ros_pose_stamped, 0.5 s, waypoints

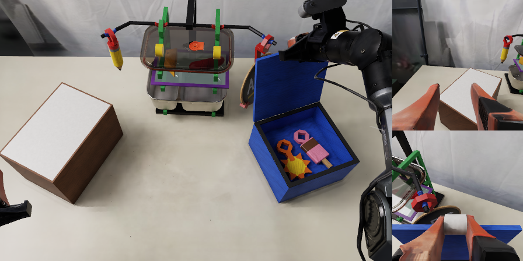R 512 -240 313, 72 27 -64, 35 -94 0, 26. L 192 330 322, 97 19 -17, 19 -98 -3, 39. Camera -20 -20 849, 50 0 -86, 1 -100 0
right_pose: {position: {x: 0.5117, y: -0.2397, z: 0.3133}, orientation: {x: -0.892, y: -0.161, z: -0.415, w: 0.077}}
right_gripper: {position: 0.0259}
left_pose: {position: {x: 0.1921, y: 0.3302, z: 0.3223}, orientation: {x: -0.762, y: -0.064, z: -0.641, w: 0.071}}
left_gripper: {position: 0.0388}

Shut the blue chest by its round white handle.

right_pose: {position: {x: 0.4667, y: -0.2561, z: 0.3136}, orientation: {x: -0.898, y: -0.163, z: -0.402, w: 0.078}}
right_gripper: {position: 0.0157}
left_pose: {position: {x: 0.1921, y: 0.3303, z: 0.3221}, orientation: {x: -0.762, y: -0.065, z: -0.641, w: 0.071}}
left_gripper: {position: 0.0396}
